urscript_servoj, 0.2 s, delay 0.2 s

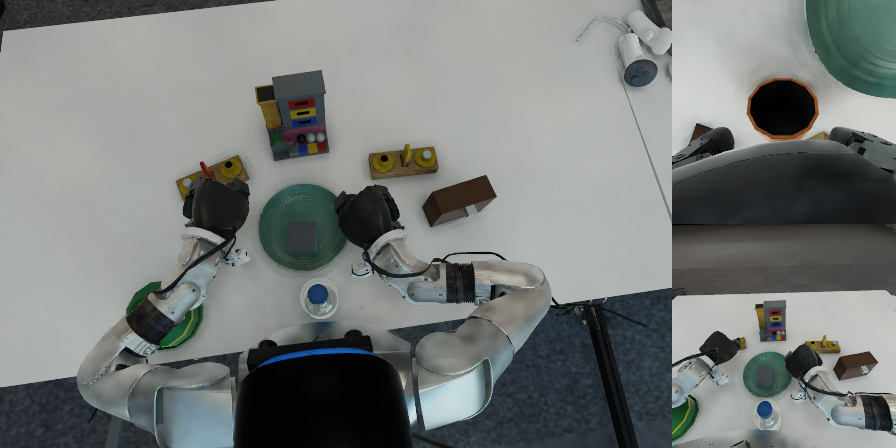R joints -35 -56 85 -35 -89 46 36, 274 -107 60, 35 -31 -88, 66 75 0, 71, tips -28 41 122, -28 125 123, -53 48 55. L joints -11 57 -39 -26 81 16 -23, 309 182 77, 34 38 -86, 72 -69 -2, 53, tips 28 50 122, 32 119 119, 58 47 55. Camera 61 -17 725, 29 -3 -96, -10 -100 0
servoj([-0.6178, -0.9780, 1.4785, -0.6138, -1.5465, 0.8021, 0.6326]) # right
rq_move(67) # right
set_thumb([-0.028, 0.041, 0.122]) # right
set_index([-0.028, 0.125, 0.123]) # right
set_middle([-0.053, 0.048, 0.055]) # right
servoj([-0.1900, 0.9899, -0.6849, -0.4624, 1.4184, 0.2790, -0.4070]) # left
rq_move(115) # left
set_thumb([0.028, 0.050, 0.122]) # left
set_index([0.032, 0.119, 0.119]) # left
set_middle([0.058, 0.047, 0.055]) # left

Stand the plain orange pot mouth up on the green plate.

rq_move(47) # right
servoj([-0.6428, 0.7980, -0.6520, 0.0093, 0.6661, -0.1663, -0.5588]) # left
rq_move(167) # left
